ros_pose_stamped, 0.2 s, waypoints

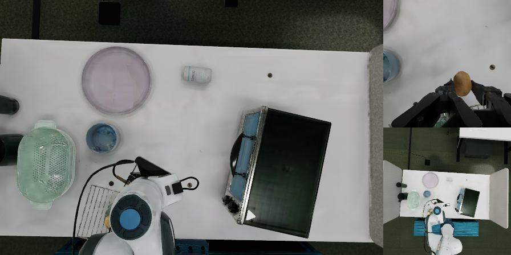R 360 127 141, -1 0 -100, -46 -89 0, 32. Camera 504 28 935, 4 -2 -100, 2 -100 3
pose: {position: {x: 0.3603, y: 0.1269, z: 0.1414}, orientation: {x: 0.972, y: -0.237, z: -0.004, w: 0.000}}
gripper: {position: 0.0323}

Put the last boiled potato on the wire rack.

pose: {position: {x: 0.2832, y: 0.1830, z: 0.1497}, orientation: {x: 0.996, y: -0.087, z: -0.003, w: 0.001}}
gripper: {position: 0.0000}
